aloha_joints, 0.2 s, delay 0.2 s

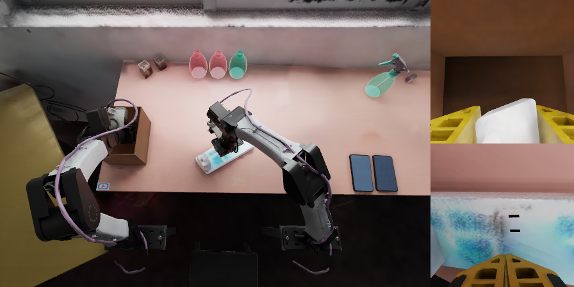R joints 41 130 105 -65 -10 10, 311 0 50, -11 14 -98, 51 -84 -18, 0. L joints 14 98 52 -11 9 11, 392 384 56, 55 -1 -83, 0 -100 2, 41. Camera 51 36 852, 34 -1 -94, 0 -100 1
[0.243, 1.714, 0.910, -0.196, 0.149, 0.192, 0.44, 0.716, 2.261, 1.832, -1.127, -0.181, 0.166, 0.00]

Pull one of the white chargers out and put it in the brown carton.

[0.238, 1.751, 0.857, -0.065, 0.131, 0.187, 0.00, 0.716, 2.261, 1.832, -1.127, -0.181, 0.166, 0.00]
